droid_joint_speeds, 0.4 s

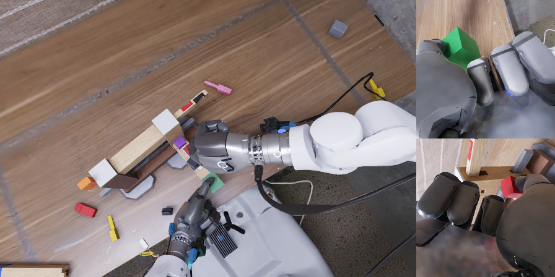R joints -38 -55 -30 -129 -89 40 13, 501 -62 174, 62 -2 -78, -31 -93 -22, 15, tips -20 -152 232, -16 -170 231, -4 -138 138, 19 -142 130, 32 -145 124. L joints 54 46 33 -123 -105 35 47, 408 -24 95, 28 -96 -4, -7 2 -100, 38, tips -50 144 230, -49 191 231, -18 138 131, 4 142 127, 22 144 123. Camera 386 2 768, 18 -11 -98, -54 -84 0

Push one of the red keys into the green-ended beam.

[0.46, 0.26, -0.39, 0.05, -0.47, 0.46, -0.13, 1.00, 0.000, 0.000, 0.000, 0.000, 0.000, 0.000, 0.000, 0.000, 0.000, 0.000, 0.000, 0.000, 0.000, 0.000, 0.000, 0.00, 0.00, 0.00, 0.00, 0.00, 0.00, 0.00, 1.00, 0.000, 0.000, 0.000, 0.000, 0.000, 0.000, 0.000, 0.000, 0.000, 0.000, 0.000, 0.000, 0.000, 0.000, 0.000]
